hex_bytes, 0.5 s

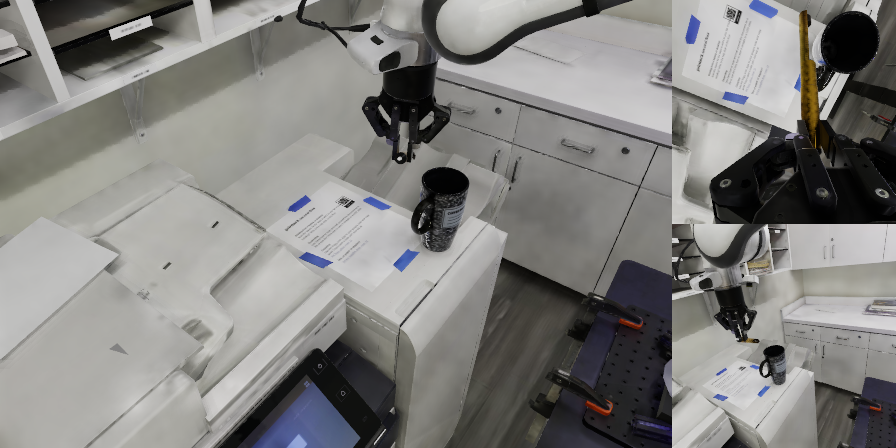R 99 472 706, 1 100 6, 96 1 -28, 19. Camera 744, -1 66 75, 100 2 0

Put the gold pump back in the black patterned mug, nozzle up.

910A3A72E7F73947F7FFE
